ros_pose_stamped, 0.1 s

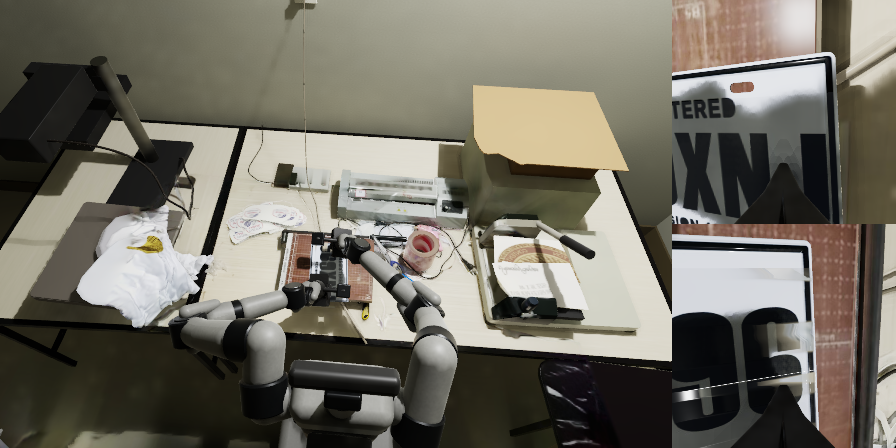R 572 54 63, 32 34 -89, 94 -2 33, 0. L 391 62 65, 31 -35 -89, -94 2 -34, 0. Camera -145 13 1286, 56 3 -83, 6 -100 1
right_pose: {position: {x: 0.5721, y: 0.0542, z: 0.0625}, orientation: {x: -0.672, y: -0.701, z: -0.239, w: 0.003}}
right_gripper: {position: 0.0000}
left_pose: {position: {x: 0.3911, y: 0.0617, z: 0.0653}, orientation: {x: 0.657, y: -0.714, z: 0.240, w: 0.003}}
left_gripper: {position: 0.0000}

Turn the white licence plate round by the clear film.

right_pose: {position: {x: 0.5672, y: 0.0646, z: 0.0626}, orientation: {x: -0.672, y: -0.704, z: -0.230, w: 0.014}}
left_pose: {position: {x: 0.3837, y: 0.0511, z: 0.0642}, orientation: {x: 0.660, y: -0.715, z: 0.232, w: 0.013}}
